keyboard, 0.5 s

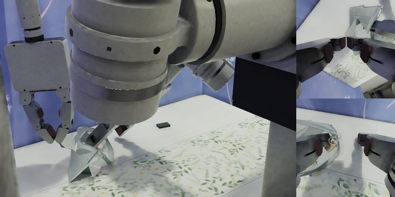R -129 554 1074, -49 75 45, 68 0 73, 101. L -254 505 963, 10 100 0, 99 -10 -11, 17. Camera 582, 0 37 93, 100 0 0

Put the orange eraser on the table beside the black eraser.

R> d1 w1 L> d7 r6 w5 i1 z16
